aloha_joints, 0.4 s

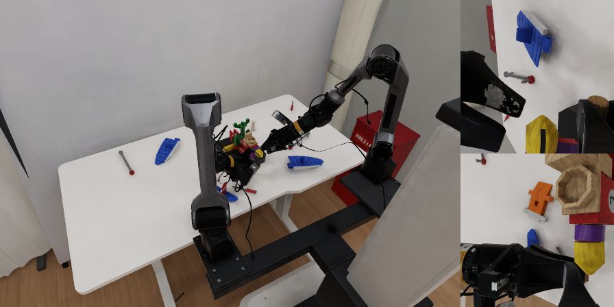R joints 36 100 -31 -48 -29 94, 244 -23 140, 29 70 -65, 5 -69 -72, 35. L joints -21 122 -34 70 -55 84, 227 33 86, 4 -86 -50, -2 50 -86, 14. Camera -392 449 840, 66 -33 -68, -45 -89 0
[-0.367, 2.136, -0.600, 1.230, -0.966, 1.473, 0.14, 0.628, 1.745, -0.548, -0.834, -0.512, 1.633, 0.35]

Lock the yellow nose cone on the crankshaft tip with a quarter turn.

[-0.436, 2.180, -0.636, 1.143, -0.967, 1.470, 0.12, 0.625, 1.742, -0.541, -0.830, -0.505, 1.634, 0.33]
